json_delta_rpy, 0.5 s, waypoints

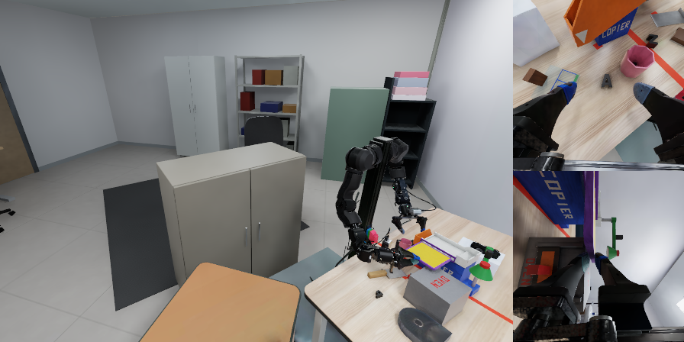R 321 -142 134, 74 68 1, -1 -1 100, 8. L 184 160 49, 65 -48 -59, -59 -81 0, 94. Camera 590 -1112 843, -76 52 -39, 56 83 0

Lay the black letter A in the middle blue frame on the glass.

{"right": {"position": {"x": -0.8, "y": -0.1, "z": -0.7}, "rotation": {"roll": 0.0, "pitch": 0.9, "yaw": 0.2}, "grip": 0.00}, "left": {"position": {"x": 0.2, "y": -8.1, "z": -5.9}, "rotation": {"roll": -0.4, "pitch": -1.0, "yaw": -1.0}, "grip": 1.00}}
